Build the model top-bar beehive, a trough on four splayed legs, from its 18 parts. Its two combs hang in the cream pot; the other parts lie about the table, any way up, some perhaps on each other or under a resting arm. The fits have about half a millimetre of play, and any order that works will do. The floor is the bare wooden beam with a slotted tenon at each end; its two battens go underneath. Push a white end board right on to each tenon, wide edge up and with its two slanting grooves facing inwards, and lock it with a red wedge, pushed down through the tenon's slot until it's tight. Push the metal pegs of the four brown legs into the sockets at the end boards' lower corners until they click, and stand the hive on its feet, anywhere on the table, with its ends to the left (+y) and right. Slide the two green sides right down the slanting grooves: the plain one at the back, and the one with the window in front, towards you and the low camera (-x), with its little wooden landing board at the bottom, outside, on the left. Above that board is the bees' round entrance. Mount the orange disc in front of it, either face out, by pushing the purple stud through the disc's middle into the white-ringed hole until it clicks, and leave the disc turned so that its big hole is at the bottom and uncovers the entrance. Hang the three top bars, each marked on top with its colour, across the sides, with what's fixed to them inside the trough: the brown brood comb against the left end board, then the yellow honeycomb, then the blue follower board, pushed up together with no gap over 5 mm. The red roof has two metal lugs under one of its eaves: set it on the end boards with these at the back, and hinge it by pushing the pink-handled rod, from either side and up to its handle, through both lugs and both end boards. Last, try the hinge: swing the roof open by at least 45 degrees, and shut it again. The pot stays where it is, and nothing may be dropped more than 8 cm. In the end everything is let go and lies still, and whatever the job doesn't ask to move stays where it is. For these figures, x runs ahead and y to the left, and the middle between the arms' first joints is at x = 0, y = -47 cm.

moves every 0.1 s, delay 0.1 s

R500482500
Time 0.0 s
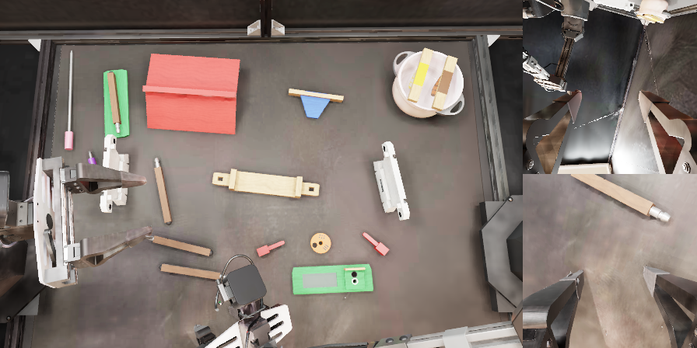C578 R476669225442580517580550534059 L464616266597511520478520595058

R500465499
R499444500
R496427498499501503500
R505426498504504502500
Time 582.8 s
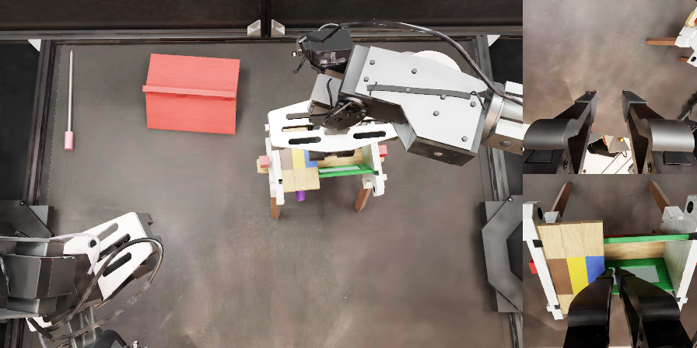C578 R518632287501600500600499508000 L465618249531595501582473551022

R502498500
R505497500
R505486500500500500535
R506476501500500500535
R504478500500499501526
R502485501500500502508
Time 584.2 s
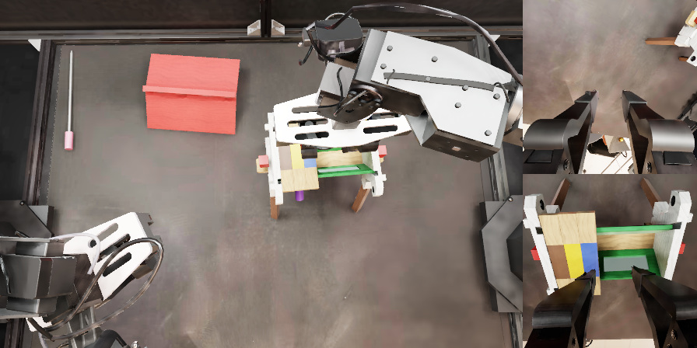C578 R520626287501600500600500508034 L465618249531595501582473551022

hold
hold
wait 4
R492493504500505502495
R484484509500511505495
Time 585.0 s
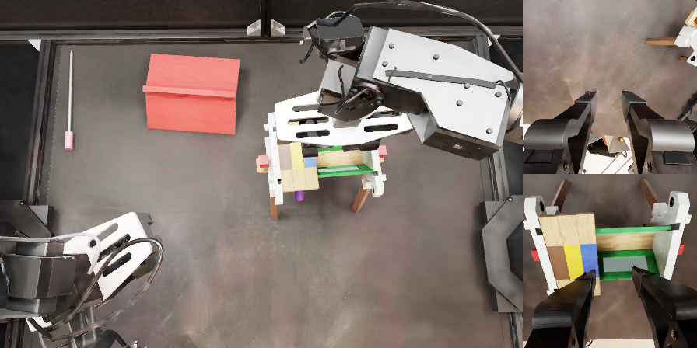C578 R519625287499600500600501507033 L465618249531595501582473551022

R476478513500516506500
R473477515499519506500
R473476516498520507500
R475476516498520507500
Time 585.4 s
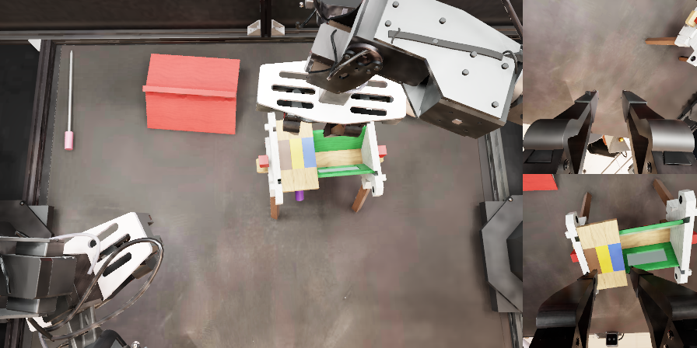C578 R510615292490600501598510485031 L465618249531595501582473551022

R476477516497520507500
R477478516497520507500
R478481516497520507500
R479485515497520507500
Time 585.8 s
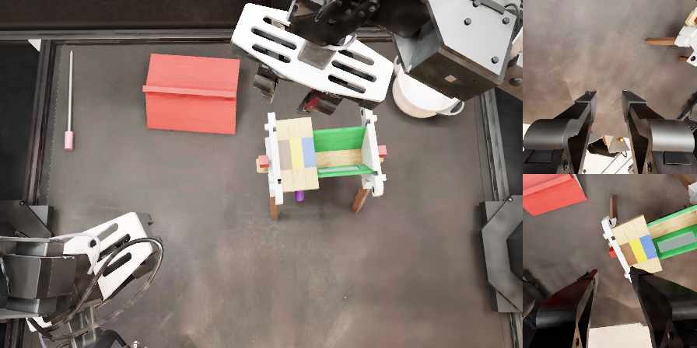C578 R503606297482598502591518463031 L465618249531595501582473551022

R479492516497520507500
R479496516497519507500
R478503517497519507500
R478508518497520507500
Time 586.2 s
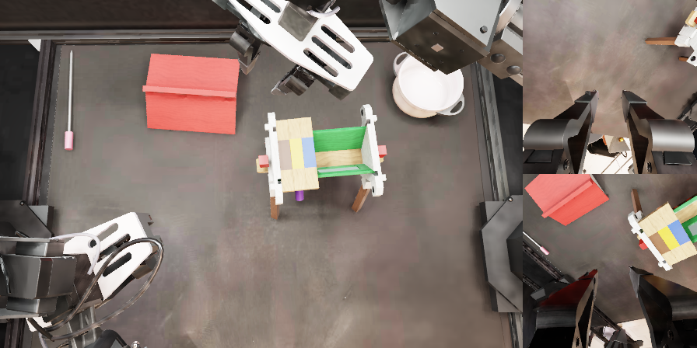C578 R496602303472596504575525439031 L465618249531595501582473551022

R476516518497520507500
R475520519498520507500
R475527519498520507500
R475532519498519506500
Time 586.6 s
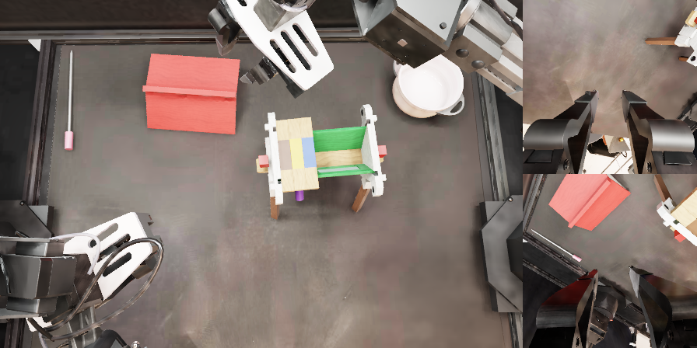C578 R488606310464593510554529421031 L465618249531595501582473551022

R484527514499512503500
R487533511498511502500
R486538512498513503500
R486538512499513503500
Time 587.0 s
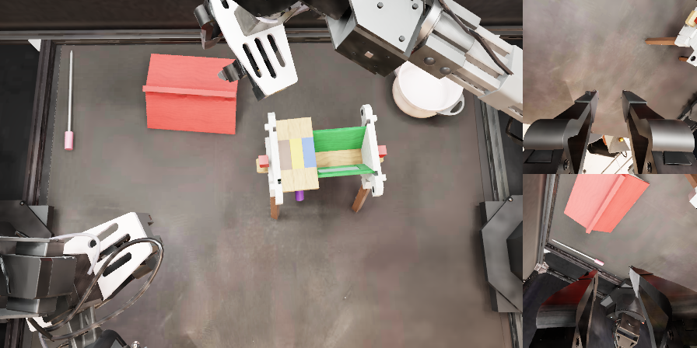C578 R482614314460591515538531413031 L465618249531595501582473551022

R487541512499512503500
R488544510498513504500
R488545510498512504500
R489545508498512505500
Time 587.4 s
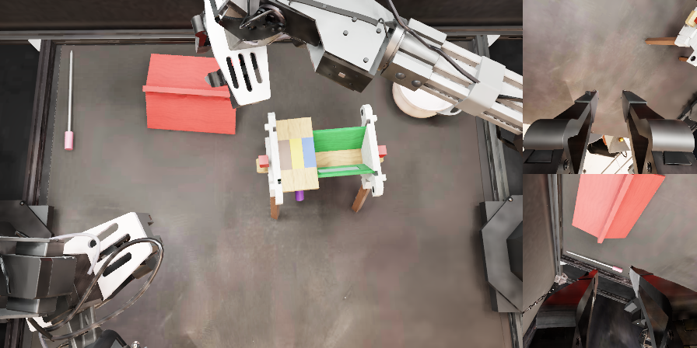C578 R477626319457588520521531407031 L465618249531595501582473551022

R491546508498513505500
R492546505498512504500
R495543503498509504500
R496536502499507503500
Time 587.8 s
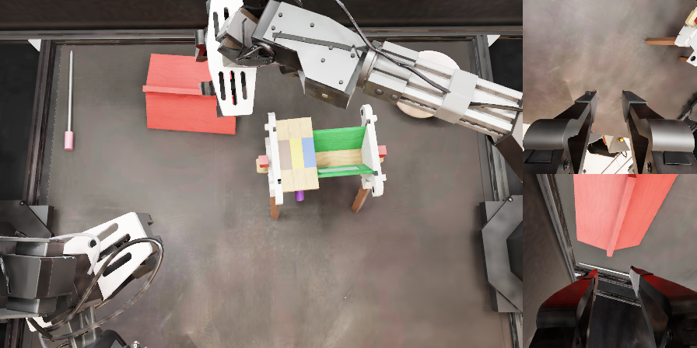C578 R475637322455586524506530405031 L465618249531595501582473551022

R497531501499506503500
R499527499499505501500
R499521497499503500500
R500519497499502500500
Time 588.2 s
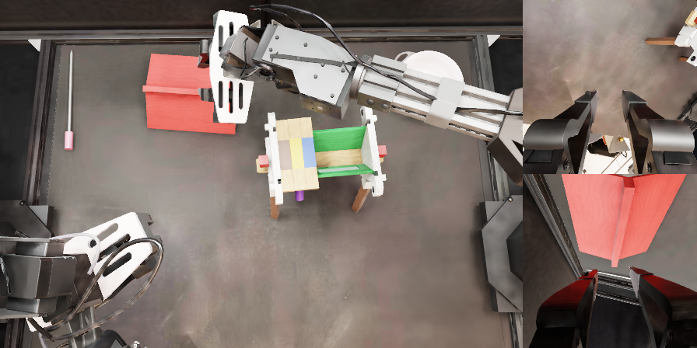C578 R474645323452584528496529405031 L465618249531595501582473551022

R500518495498501500500
R500518495498501500500
R500518496498502500500
R500519496499502500500
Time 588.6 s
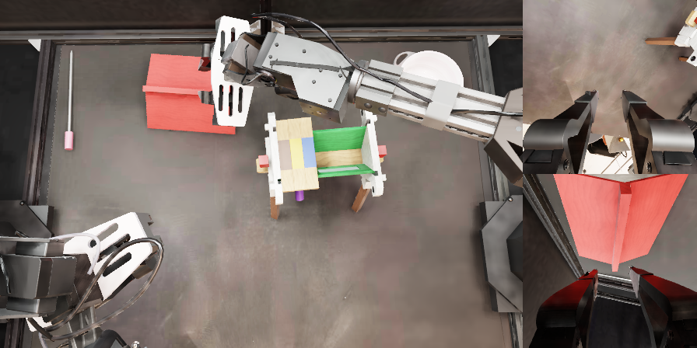C578 R473648323451583528493528404031 L465618249531595501582473551022

R501519497499502500500
R500515495
R500511495
R501511494
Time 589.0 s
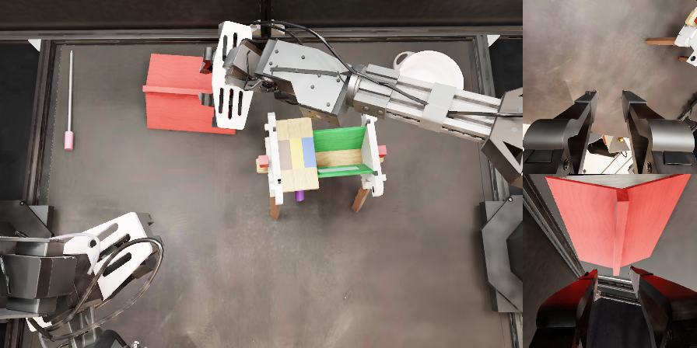C578 R473650324451582529491528404031 L465618249531595501582473551022

R501510494
R501509494
R500509494
R500506496
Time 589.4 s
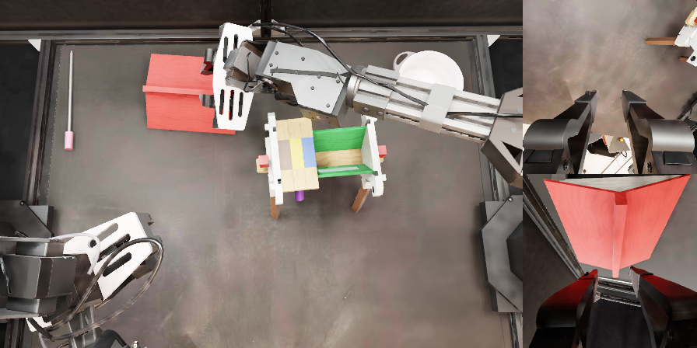C578 R474651323451583528491528404031 L465618249531595501582473551022

R500505496
R500502499
hold
hold
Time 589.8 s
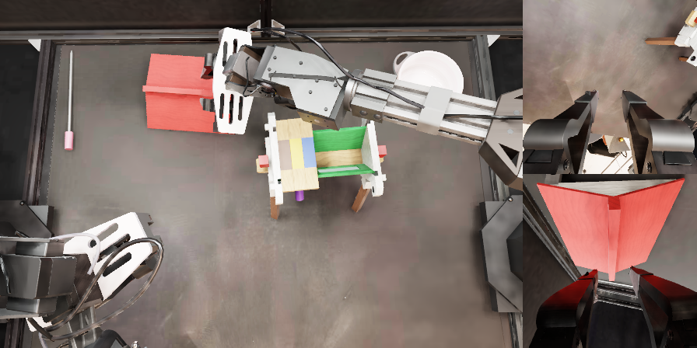C578 R474652322452583528492527404031 L465618249531595501582473551022

hold
hold
R496505501
R495511504
R492513505
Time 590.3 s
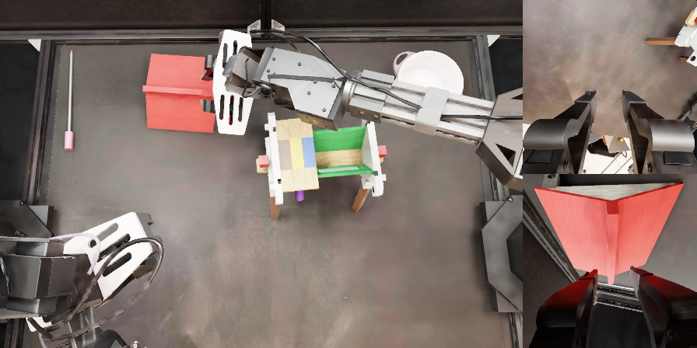C578 R473655322453584527492527404031 L465618249531595501582473551022

R491511506
R493506505
R493503506
R493502505
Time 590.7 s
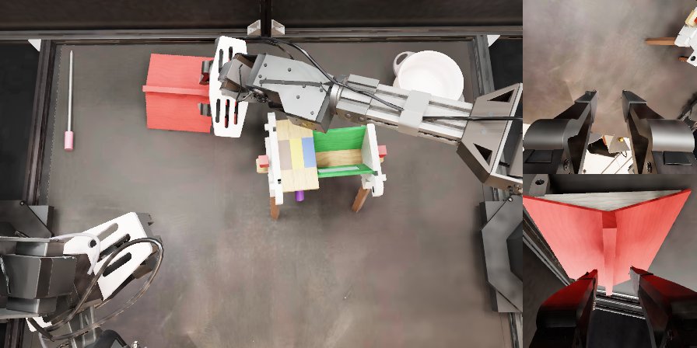C578 R471660323453584527492527404031 L465618249531595501582473551022

R493502505
R494500505
R496499506
R495500506
